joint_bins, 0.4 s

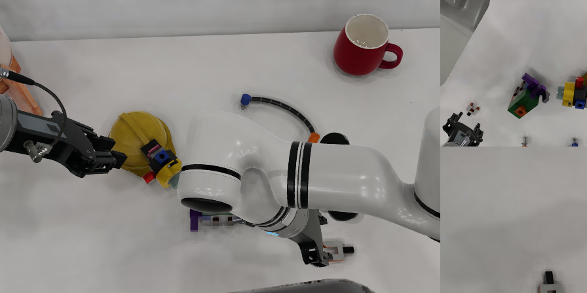R joints 73 119 -138 -61 53 107 168, 260 -149 78, -3 -47 -88, -100 7 0, 47. L joints -38 -78 91 92 -91 -90 198, 347 121 266, 10 -59 -80, 84 48 -24, 22. Camera 98 21 775, 43 -5 -90, -12 -99 0

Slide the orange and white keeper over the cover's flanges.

135 123 114 126 145 120 135 194 101 122 133 87 114 108 192 90
